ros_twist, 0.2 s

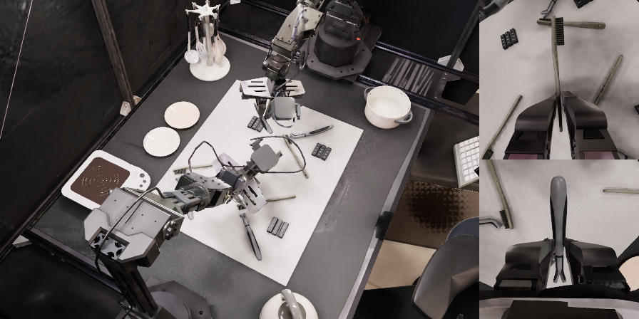R 50 -75 111, 9 16 -98, 75 64 18, 9. L 8 72 58, 1 -64 -77, -90 33 -29, 2. Camera -244 589 989, 27 -49 -83, -88 -48 0

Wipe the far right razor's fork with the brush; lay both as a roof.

right_twist: {linear: {x: -0.005, y: -0.002, z: 0.001}, angular: {x: -0.15, y: -0.31, z: 1.84}}
right_gripper: {position: 0.000}
left_twist: {linear: {x: 0.024, y: -0.042, z: -0.010}, angular: {x: 0.27, y: 0.31, z: 0.46}}
left_gripper: {position: 0.000}
